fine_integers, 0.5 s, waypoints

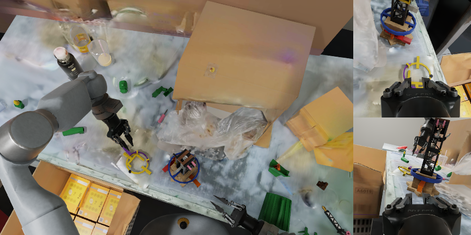R 213 -109 59, 59 78 -19, 80 -55 23, 23. L 422 208 103, -48 -33 -81, -80 54 26, 24. Camera 151 36 1158, 34 -1 -94, -4 -100 0
21258,-10917,5853,-17882,-11778,-16603,2317,42181,20794,10337,12747,-21746,528,2441

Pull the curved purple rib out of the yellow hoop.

21245,-10911,5842,-17893,-11768,-16593,2355,47052,26220,7139,9961,-26436,-267,2434
